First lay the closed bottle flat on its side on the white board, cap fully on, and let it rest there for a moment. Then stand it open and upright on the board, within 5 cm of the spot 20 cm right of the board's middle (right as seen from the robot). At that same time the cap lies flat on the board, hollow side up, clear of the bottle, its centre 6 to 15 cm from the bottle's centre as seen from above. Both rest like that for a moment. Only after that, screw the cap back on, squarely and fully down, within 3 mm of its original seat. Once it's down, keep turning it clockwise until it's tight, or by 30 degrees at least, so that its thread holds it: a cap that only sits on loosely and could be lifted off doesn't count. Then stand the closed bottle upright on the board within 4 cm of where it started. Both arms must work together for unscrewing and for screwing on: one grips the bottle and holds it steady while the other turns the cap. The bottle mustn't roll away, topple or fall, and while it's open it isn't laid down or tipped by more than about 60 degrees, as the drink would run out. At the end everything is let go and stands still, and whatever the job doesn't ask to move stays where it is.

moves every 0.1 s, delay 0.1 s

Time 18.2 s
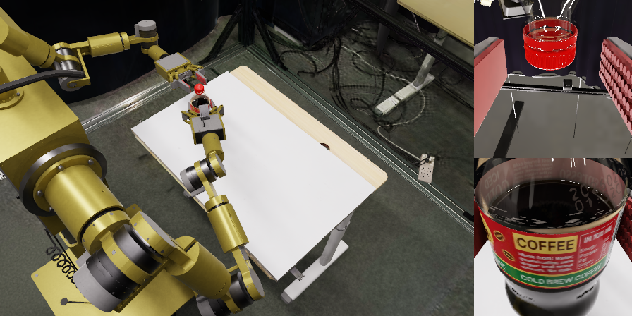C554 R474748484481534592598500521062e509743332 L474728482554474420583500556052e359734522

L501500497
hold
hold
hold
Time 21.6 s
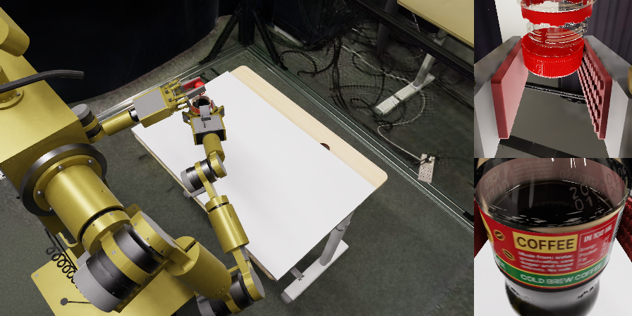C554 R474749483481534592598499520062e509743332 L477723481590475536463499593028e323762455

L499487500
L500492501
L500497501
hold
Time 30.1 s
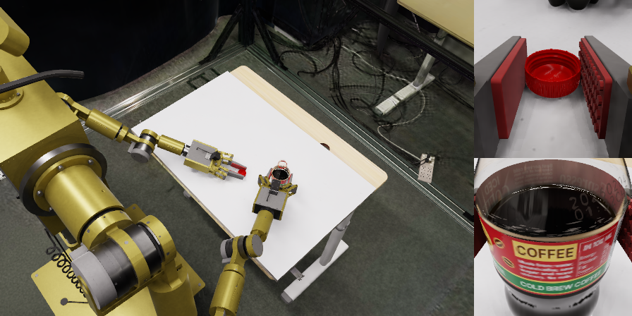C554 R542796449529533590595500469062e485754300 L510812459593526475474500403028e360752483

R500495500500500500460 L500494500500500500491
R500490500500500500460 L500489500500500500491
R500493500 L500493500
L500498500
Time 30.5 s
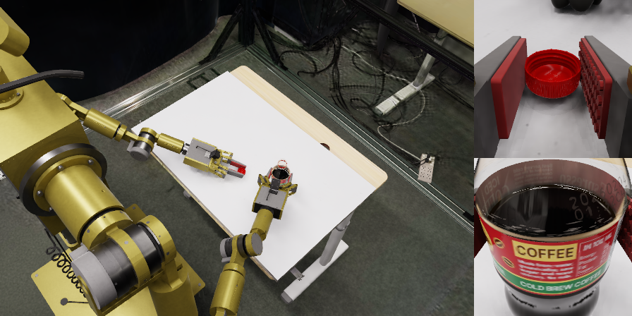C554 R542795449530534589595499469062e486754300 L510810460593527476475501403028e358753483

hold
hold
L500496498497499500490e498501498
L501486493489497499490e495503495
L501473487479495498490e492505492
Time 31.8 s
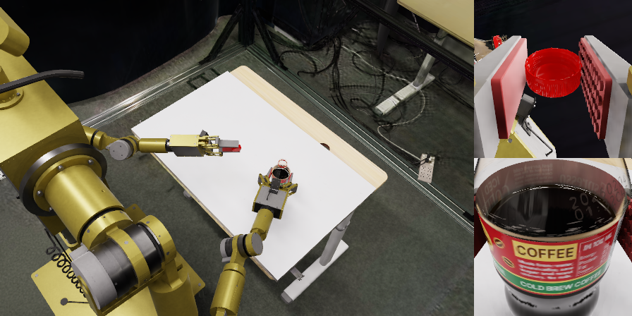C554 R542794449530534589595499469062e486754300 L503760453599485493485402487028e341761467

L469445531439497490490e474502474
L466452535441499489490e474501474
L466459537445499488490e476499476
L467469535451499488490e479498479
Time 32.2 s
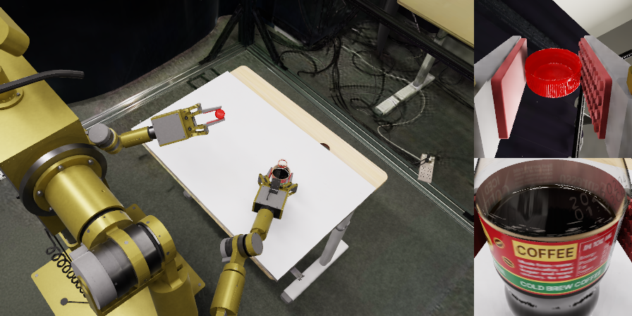C554 R542794449530534589595499469062e486754300 L490736466595474517470434569028e330762456

L469476532457500489490e481497482
L474483527466500491490e484497485
L481489520475500492490e489497489
L489495511486500496490e493498493
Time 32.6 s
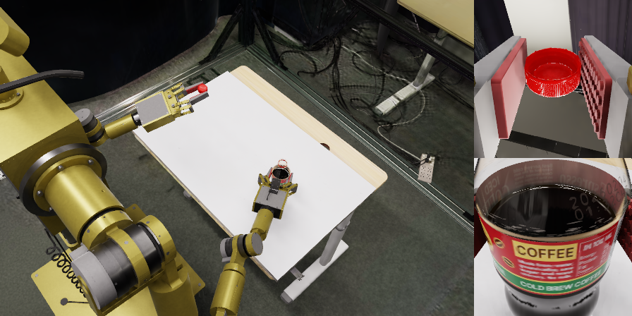C554 R542794449530534589595499469062e486754300 L478726479591474533463490592028e323761449

L495498504496500499490e497499497
L499499501
hold
hold
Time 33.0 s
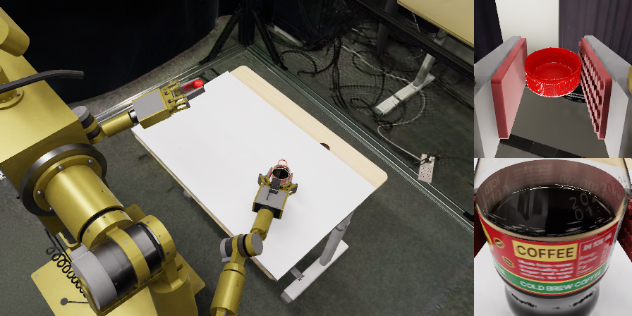C554 R542794449530534589595499469062e486754300 L476725481590474536463498593028e321760447

hold
R495493510501499500490e502501505
R478471534503495501490e512500517
R454446559505490502490e523497531
R428428572505484502490e532493542
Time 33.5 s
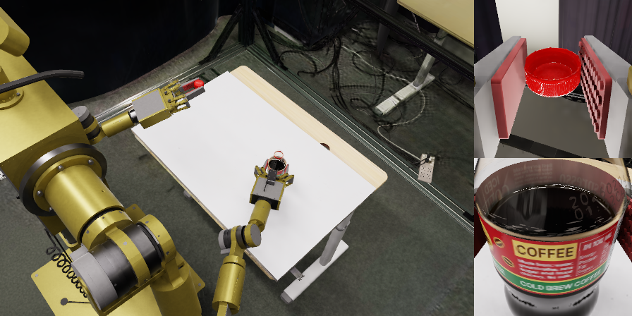C554 R535786458525533591596501474062e490753305 L476724481590474536463498593028e321760447

R405426566502479501490e535488548
R391428551501476500490e535483549
R395445529498477497490e530481543
R410460512497480496490e524481536
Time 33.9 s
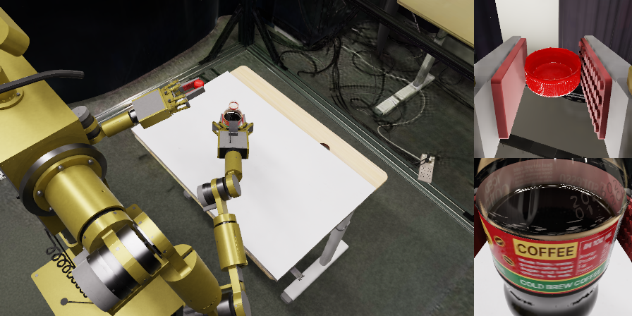C554 R494758482495531595600503504062e503748323 L476724481590474536463498593028e321760447

R445479502498487497490e514487521
R479494499499495499490e505496507
R497498500
hold
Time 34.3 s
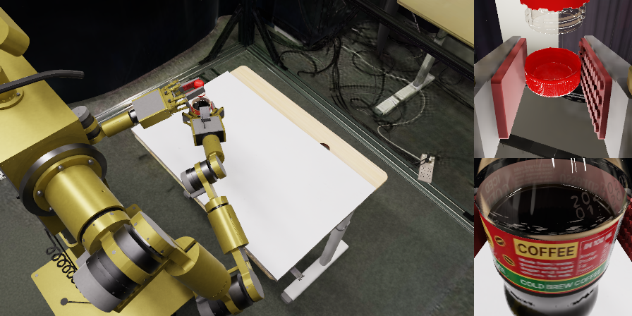C554 R474750484481535592598500520062e509743332 L476724481590474536463498593028e321760447

hold
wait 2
R498497499
R497495497
R497491498e511490501
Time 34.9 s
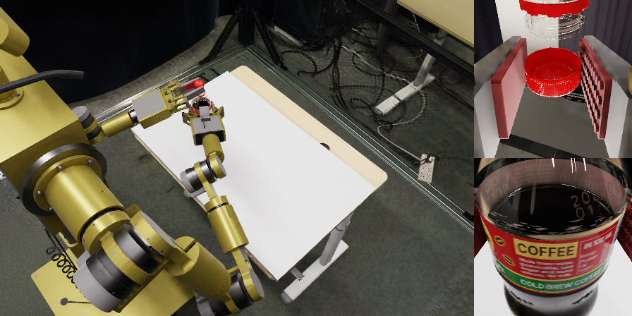C554 R474749483481535592598500520062e510743332 L476724481590474536463498593028e321760447

R499487500e515486503
R500491500
R500495500
hold
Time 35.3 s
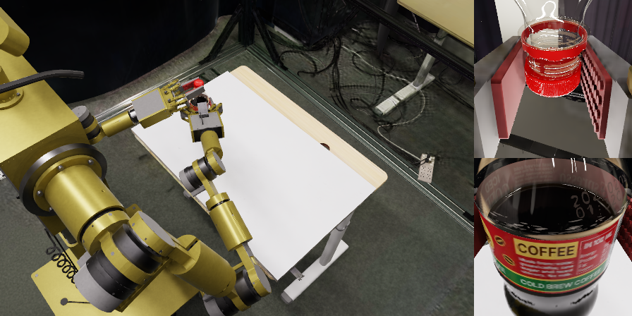C554 R473745483481534592598500520062e513740333 L476724481590474536463498593028e321760447

hold
hold
L500500500500500500519
R500500500 L500500500500500500519
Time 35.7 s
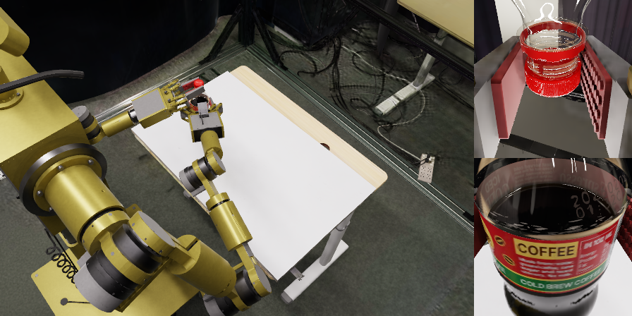C554 R473745483481535592598500520062e513740333 L476724481590474536463498593029e321760448

R500502500 L500500500500500500515e501505517
R500503500 Le502506521
R500503500
R500502500
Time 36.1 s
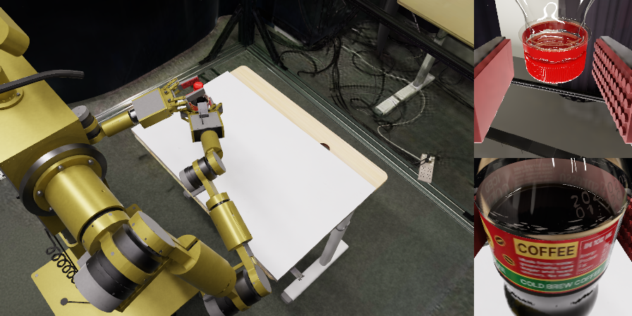C554 R473745483481534592598500520062e513740333 L476724481590474536463499593044e322761451

R500502500
R501502500e503497499 Le502504520
R501502500e504497499 Le502504520
hold
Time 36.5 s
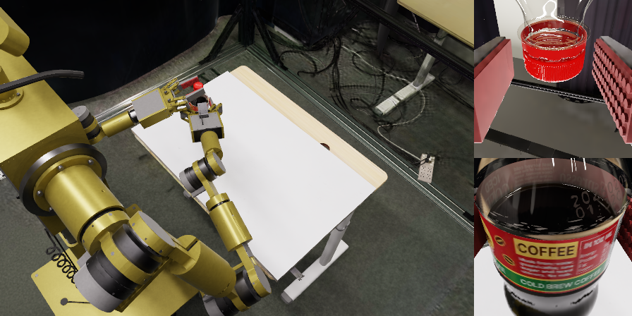C554 R473746483481534592598501520062e513740333 L476724481590475536463499593044e322762454

hold
hold
hold
hold
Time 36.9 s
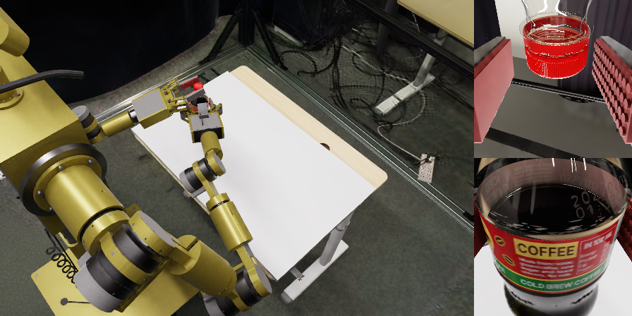C554 R473746483481534592598501520062e513740333 L476724481590474536463499593044e322762455

hold
L500500501500500500494
L500500500500500500494
L500500500500500500475
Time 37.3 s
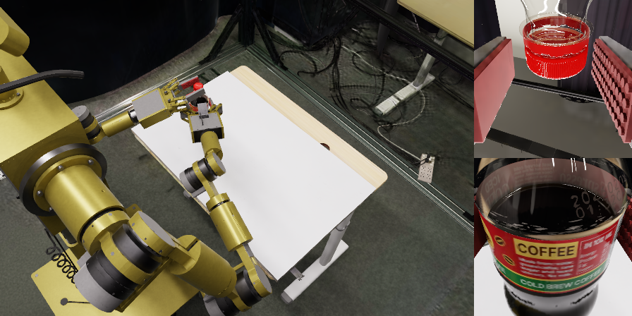C554 R473746483481534592598501520062e513740333 L476724481590474536463499593041e322762456

L500500501499500500480
L500501500500501500489
L500502500500502500491e499502514
L500502500500502500491e498502515
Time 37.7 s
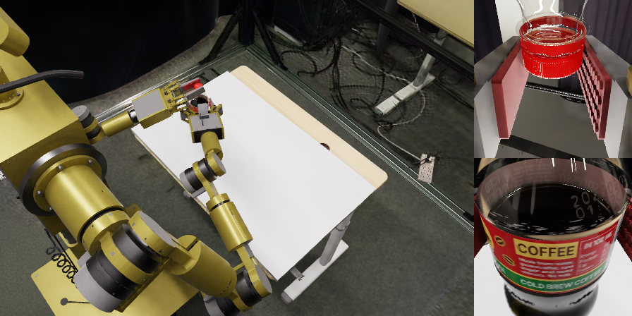C554 R473747483481534592598501520062e513740333 L476725481590475535463499593028e322763457

L500502500500503500491
hold
L500501500500509500490
L500501499500517500490
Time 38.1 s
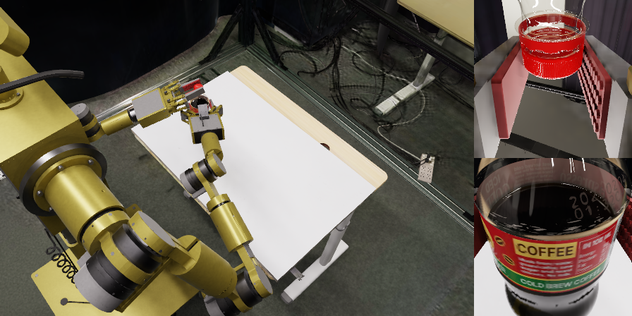C554 R473747483481535592598500520062e513739332 L476725481592475530469499595028e321763464

L499500500501519500490
L499499501501519500490
L500498502501519500490
L500499503501518500490
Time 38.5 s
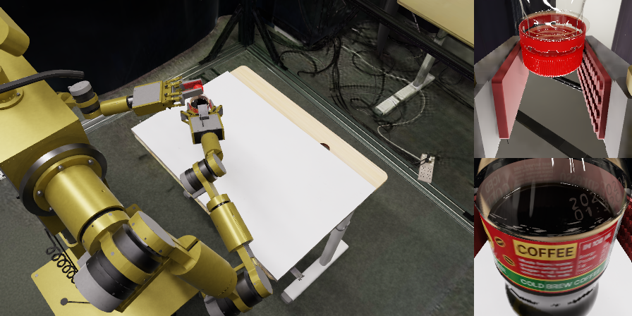C554 R473748483481535592598500520062e513739332 L476725480597475503497500600028e317761490

L500500502501518500490e499488533
L500500501501519500490
L500498502500518499490
L500498505500517499490
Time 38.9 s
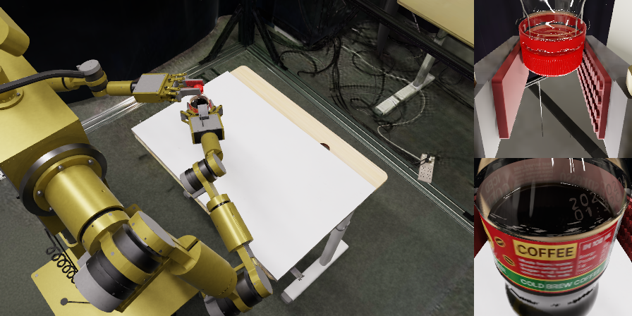C554 R473747483481535592598500520062e513739332 L476725479593475474526499597028e318756506

L500498503500518500490
L501496504500518500490
L501496504500518500490
L500497503500519500490
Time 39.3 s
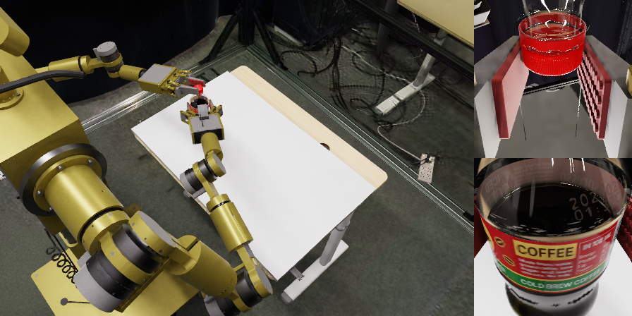C554 R473748483481535592598500521062e513739333 L475725479582475449553499585028e328752513

L500496502500519500490
L501494503500518499490
L501496502500518499490
L502494502500518500490
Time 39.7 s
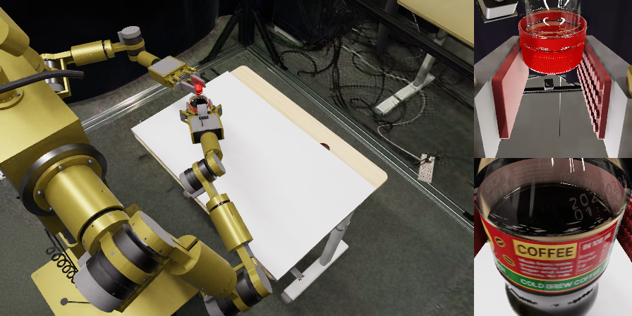C554 R473747483480535592598500521062e513740333 L475725478564474427575499566028e346742521

L502494502500510500540
L503493503500501499540
L500498501499500500540
L499498500499500500529
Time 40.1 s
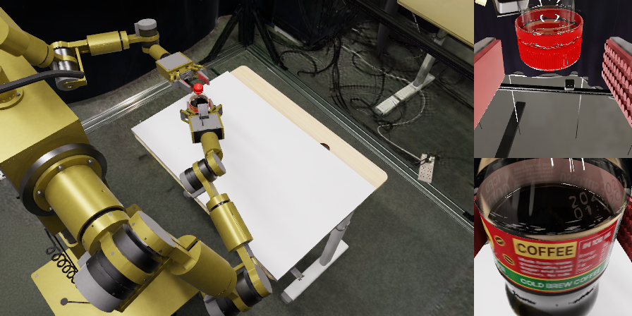C554 R473747483481534592598501520062e513740333 L475724479554475420583500556061e358734523

L499498501500500499516
L499499501500500500508
hold
hold
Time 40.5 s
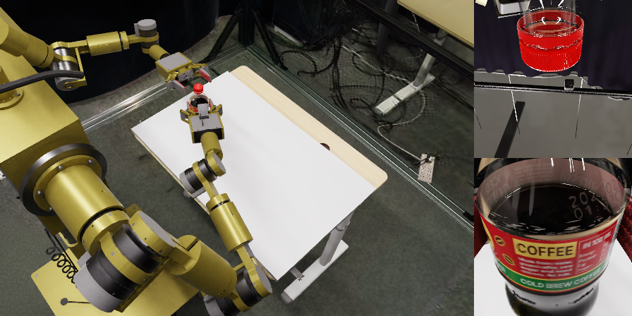C554 R473747483481534592598501520062e513740333 L475724479554474420583500556081e358734523

hold
hold
R505504499501501500490e498503495
R519516496502504501490e492509482
R534532488503508503490e485516467
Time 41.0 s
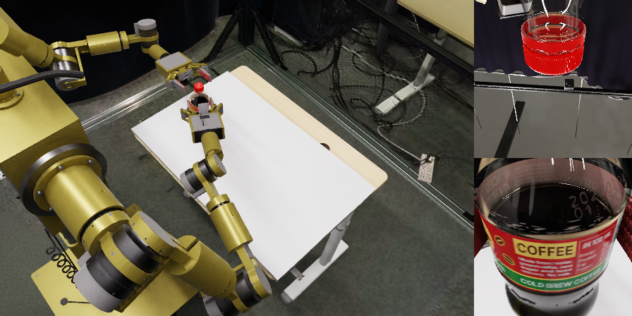C554 R475747483482532593598500519062e512741330 L475724479554474420583500556081e357734524

R542551476502509503490e478519453
R541565462501508501490e472517445
R533573450499507500490e470512442
R519575442497504499490e470506444
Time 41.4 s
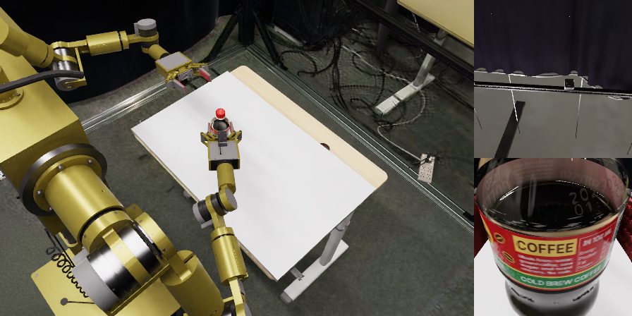C554 R491768472492528596600502508062e503747311 L475724479554474420583500556081e357734524

R506569441495501498490e474500451
R497556449495499499490e480497462
R495534467497499500490e488497477
R499515486e496498491
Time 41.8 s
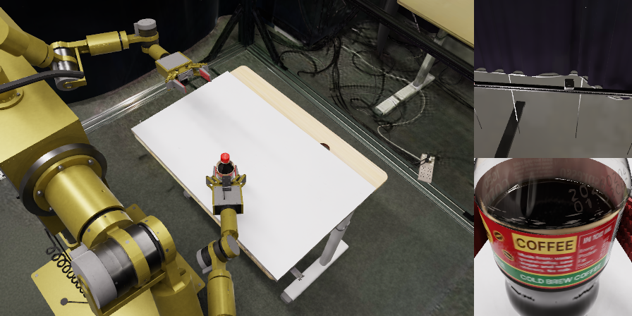C554 R494794450494533594600500506062e493748293 L475724479554474420583500556081e357734524

R500504497
hold
hold
hold
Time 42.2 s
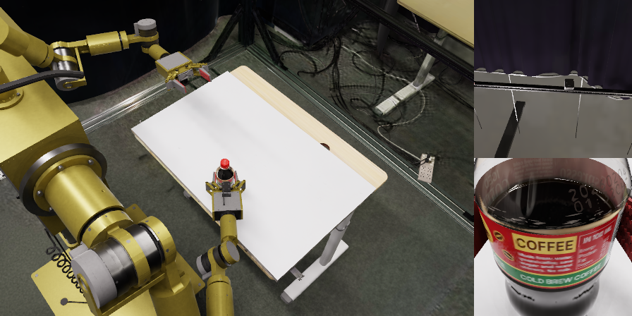C554 R494796448494534594600500506062e492748291 L475724479554474420583500556081e357734524

R500501500500500500508
R500502500
R500502500
R500502500
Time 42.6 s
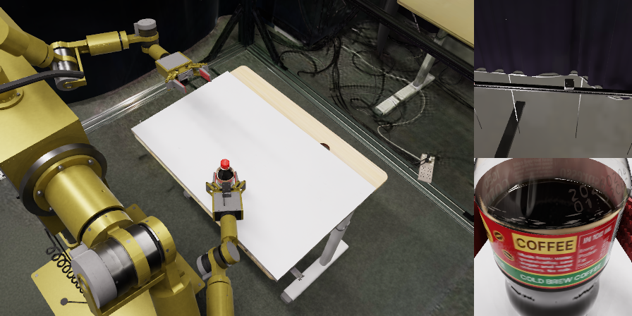C554 R494796448494534594600500506062e492748291 L475724479554474420583500556081e357734524

R500502500
R500503500
R500503500
R500503500
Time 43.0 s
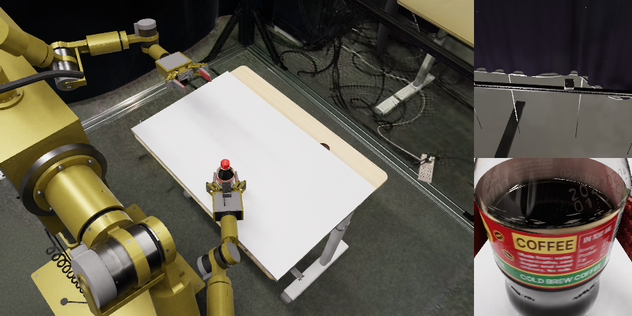C554 R494796448494533594600500507062e491748291 L475724479554474420583500556081e357734524

R500502500
R500501500500500500521
R500500500499500500521
R500500500500500500517
